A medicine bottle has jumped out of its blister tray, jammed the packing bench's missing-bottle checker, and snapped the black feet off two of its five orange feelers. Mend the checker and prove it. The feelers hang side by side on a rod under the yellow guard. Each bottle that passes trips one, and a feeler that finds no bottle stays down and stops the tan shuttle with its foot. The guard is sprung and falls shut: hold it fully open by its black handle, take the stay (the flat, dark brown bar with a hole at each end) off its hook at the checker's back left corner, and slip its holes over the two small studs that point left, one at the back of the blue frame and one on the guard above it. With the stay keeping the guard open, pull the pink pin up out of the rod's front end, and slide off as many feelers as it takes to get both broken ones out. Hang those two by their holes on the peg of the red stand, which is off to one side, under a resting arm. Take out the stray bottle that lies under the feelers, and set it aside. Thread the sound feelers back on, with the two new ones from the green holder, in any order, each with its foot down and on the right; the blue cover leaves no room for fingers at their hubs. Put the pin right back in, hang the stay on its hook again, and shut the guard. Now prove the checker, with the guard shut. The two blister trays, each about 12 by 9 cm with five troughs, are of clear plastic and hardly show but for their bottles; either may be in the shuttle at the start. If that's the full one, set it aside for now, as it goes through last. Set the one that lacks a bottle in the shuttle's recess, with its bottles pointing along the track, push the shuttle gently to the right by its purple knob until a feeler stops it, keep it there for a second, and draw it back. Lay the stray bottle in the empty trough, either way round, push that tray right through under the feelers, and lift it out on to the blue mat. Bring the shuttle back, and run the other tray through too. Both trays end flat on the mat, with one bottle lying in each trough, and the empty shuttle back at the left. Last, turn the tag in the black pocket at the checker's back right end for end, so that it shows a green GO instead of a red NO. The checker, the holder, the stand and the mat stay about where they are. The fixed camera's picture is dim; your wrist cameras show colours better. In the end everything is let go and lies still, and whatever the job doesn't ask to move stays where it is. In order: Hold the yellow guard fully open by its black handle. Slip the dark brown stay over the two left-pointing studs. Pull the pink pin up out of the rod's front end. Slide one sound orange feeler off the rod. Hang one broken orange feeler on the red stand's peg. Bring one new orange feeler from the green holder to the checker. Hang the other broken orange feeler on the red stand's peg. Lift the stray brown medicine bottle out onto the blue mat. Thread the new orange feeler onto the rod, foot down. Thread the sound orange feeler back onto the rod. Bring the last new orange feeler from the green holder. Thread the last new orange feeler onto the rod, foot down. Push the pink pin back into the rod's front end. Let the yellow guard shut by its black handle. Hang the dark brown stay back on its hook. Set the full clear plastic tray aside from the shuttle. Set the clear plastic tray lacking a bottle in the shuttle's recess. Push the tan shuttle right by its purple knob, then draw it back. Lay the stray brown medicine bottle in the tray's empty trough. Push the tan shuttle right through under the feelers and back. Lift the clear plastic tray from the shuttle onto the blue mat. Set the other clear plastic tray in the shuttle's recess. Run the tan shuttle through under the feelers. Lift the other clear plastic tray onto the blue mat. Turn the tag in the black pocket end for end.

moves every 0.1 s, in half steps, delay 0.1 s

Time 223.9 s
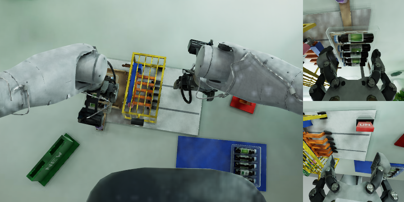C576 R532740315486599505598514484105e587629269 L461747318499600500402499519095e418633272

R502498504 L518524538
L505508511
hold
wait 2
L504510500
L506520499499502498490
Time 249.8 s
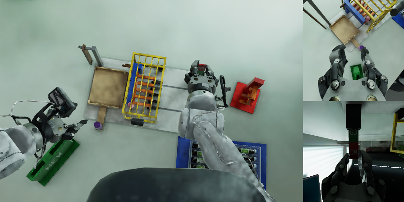C576 R540727332513557581401501516025e576709217 L450726294556567549565501424039e370641213

R489490470484448442490
R491504465483440429490
R489502465484438426490
R488500466482438427490e543478525
R489500465483438429490e530480524
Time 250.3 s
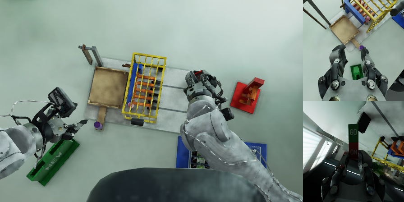C576 R537726324509564576420550467025e587705222 L450726294556567549565501424039e370641213

R487504464483438431490
R489508464483438429490
R484516463483436431490
R482522462483432435490e516484517
R482534458484430437490e518484512
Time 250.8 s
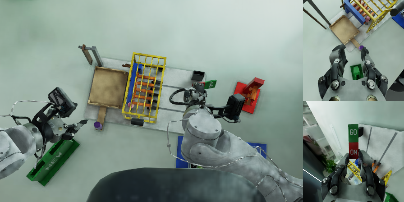C576 R533729314509571570494570429025e594698230 L450726294556567549565501424039e370641213

R479542457483430440490
R478548455483428440490
R480546459484426442490
R482550458483426440490e521386626
R487544464486426436490e489346662
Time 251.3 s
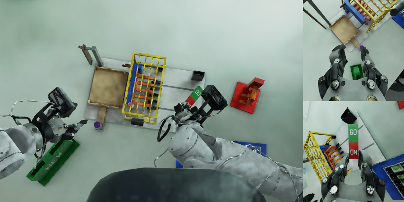C576 R527741301505579562571541442025e598689239 L450726294556567549565501424039e370641213

R493544473488428438490e448344653
R495548478490432441490e411358628
R503544497498462464490
R504540509503486486490
R503528503e480494509
